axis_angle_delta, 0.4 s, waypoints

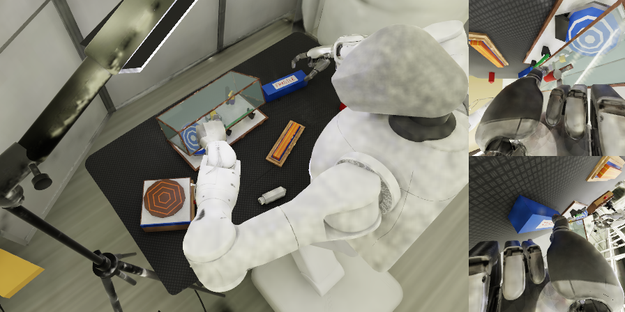R 533 -306 64, 10 59 -80, -98 21 3, 74, tips -51 -55 202, -48 -141 202, -18 -77 99, 1 -78 93, 19 -85 82. L 479 192 149, 45 -30 -84, 87 -8 50, 31, tips -47 78 196, -46 118 198, -21 74 101, -1 77 95, 18 83 84. Camera -48 557 1043, 40 -33 -86, -64 -76 0

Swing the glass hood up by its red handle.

right position: 0.0 0.0 0.0; rotation: -0.56 -0.51 -0.65 0.1; gripper: 7.6; thumb: 0.0 0.0 0.0; index: 0.0 0.1 0.0
left position: 6.1 0.1 6.2; rotation: -0.01 0.78 0.62 3.6; gripper: 3.2; thumb: 0.0 0.0 0.0
